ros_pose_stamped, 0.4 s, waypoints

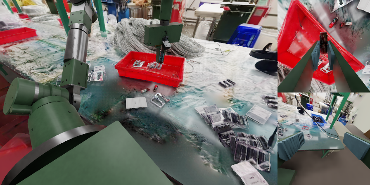R 263 -473 322, 93 -2 -37, 10 -95 29, 86. L 548 388 134, 0 -1 -100, -95 33 0, 15. Base. Head 49 41. Camera 118 43 399, 49 57 -66, 76 -65 0
right_pose: {position: {x: 0.2632, y: -0.4731, z: 0.3223}, orientation: {x: 0.819, y: 0.122, z: 0.552, w: 0.095}}
right_gripper: {position: 0.0857}
left_pose: {position: {x: 0.5483, y: 0.3882, z: 0.1340}, orientation: {x: 0.581, y: -0.814, z: 0.002, w: 0.003}}
left_gripper: {position: 0.0155}
base: {forward: 0.0000, left: 0.0000, turn_left: 0.000}
head: {pan: 0.854, tilt: 0.723}

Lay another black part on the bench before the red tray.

right_pose: {position: {x: 0.2632, y: -0.4731, z: 0.3221}, orientation: {x: 0.819, y: 0.122, z: 0.552, w: 0.095}}
left_pose: {position: {x: 0.5022, y: 0.4024, z: 0.1119}, orientation: {x: 0.415, y: -0.910, z: -0.004, w: -0.001}}
left_gripper: {position: 0.0000}
base: {forward: 0.0000, left: 0.0000, turn_left: -0.002}
head: {pan: 0.853, tilt: 0.722}
